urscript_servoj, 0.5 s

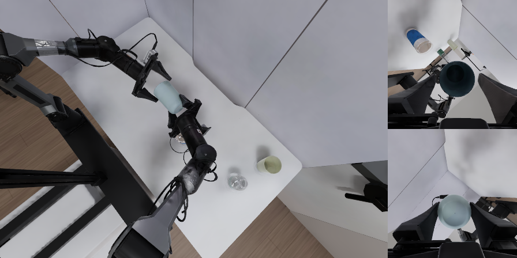R joints 13 95 -61 85 54 23, 356 -49 267, 29 90 -33, -76 1 -65, 67. L joints -13 95 -62 -86 55 -22, 355 37 273, 26 -91 -31, 75 -1 66, 93. Camera 232 -269 832, 19 20 -96, 74 -67 0
servoj([0.2299, 1.6572, -1.0650, 1.4850, 0.9378, 0.4077]) # right
rq_move(84) # right
servoj([-0.2314, 1.6663, -1.0907, -1.5095, 0.9685, -0.3839]) # left
rq_move(18) # left

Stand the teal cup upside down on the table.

servoj([0.1942, 1.6237, -1.1190, 1.2568, 0.9606, 0.4936]) # right
rq_move(188) # right
servoj([-0.0103, 1.6083, -1.0398, -1.4444, 1.0754, -0.3836]) # left
rq_move(53) # left
